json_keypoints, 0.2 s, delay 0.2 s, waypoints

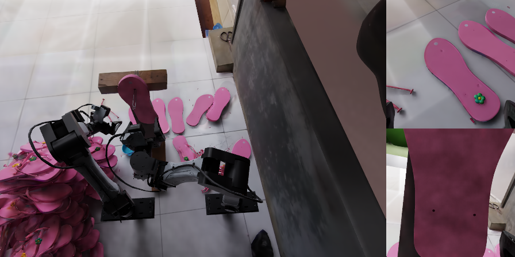R 257 110 432, 100 3 4, 3 -98 18, 94. L 435 330 175, 69 -44 -57, -53 -85 1, 95. Camera -112 -48 1089, 46 -3 -89, -6 -100 0
{"right": {"points": [136.8, 105.7, 427.5, 255.2, 165.5, 421.9, 258.1, 53.7, 442.4]}, "left": {"points": [352.0, 382.6, 243.3, 404.9, 281.1, 175.4, 465.7, 378.7, 174.3]}}

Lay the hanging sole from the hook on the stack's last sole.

{"right": {"points": [136.5, 105.0, 430.4, 254.7, 165.6, 424.6, 258.0, 52.8, 444.3]}, "left": {"points": [352.2, 382.2, 243.0, 405.1, 280.2, 175.5, 466.1, 378.7, 173.9]}}
